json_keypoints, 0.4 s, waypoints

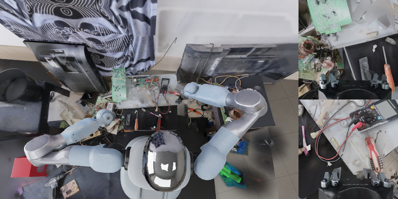R 444 -155 127, 8 13 -99, 89 -46 1, 54. L 284 297 116, 23 -11 -97, -15 -99 8, 70. Camera 43 49 1340, 31 2 -95, 7 -100 0
{"right": {"points": [434.6, -170.4, 245.4, 411.1, -137.8, 126.3, 477.1, -172.1, 127.2]}, "left": {"points": [256.2, 310.1, 232.2, 277.8, 252.4, 119.8, 290.9, 341.1, 112.8]}}

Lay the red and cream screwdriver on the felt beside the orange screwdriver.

{"right": {"points": [474.3, -197.1, 246.4, 447.9, -169.3, 126.6, 519.2, -193.1, 129.0]}, "left": {"points": [261.2, 324.6, 246.7, 285.2, 262.2, 136.2, 301.5, 356.0, 128.0]}}
